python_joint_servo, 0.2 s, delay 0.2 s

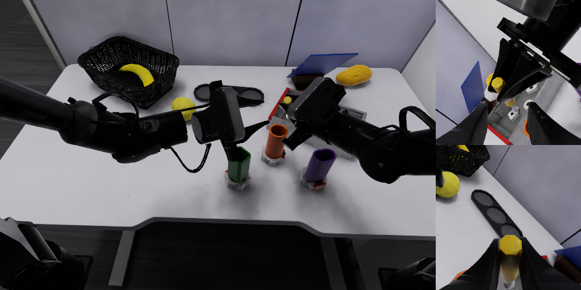R joints 34 82 -22 0 -39 -31, 311 -106 182, 81 52 -26, 58 -65 50, 15. L joints -40 92 -31 30 -54 28, 261 -41 199, 46 -88 -13, -71 -28 -65, 33. Camera -93 16 536, 63 4 -77, 5 -100 -1
right.servo_j([0.599, 1.437, -0.380, -0.006, -0.682, -0.546])
right.gripper.move(0.015)
left.servo_j([-0.701, 1.608, -0.537, 0.521, -0.935, 0.486])
left.gripper.move(0.033)

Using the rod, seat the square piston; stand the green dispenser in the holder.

right.servo_j([0.507, 1.438, -0.408, -0.004, -0.547, -0.260])
right.gripper.move(0.000)
left.servo_j([-0.881, 1.598, -0.431, 0.139, -0.903, 0.381])
left.gripper.move(0.034)
